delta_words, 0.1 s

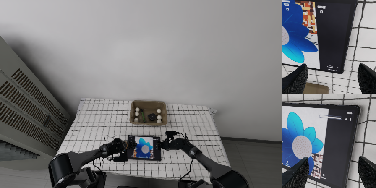R 149 856 257, -39 90 21, 92 38 11, 65. L -75 857 263, 17 93 32, -99 17 2, 65. Camera 936, 1 76 65, 100 -1 0

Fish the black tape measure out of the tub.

R right 0 open 1 L close 4
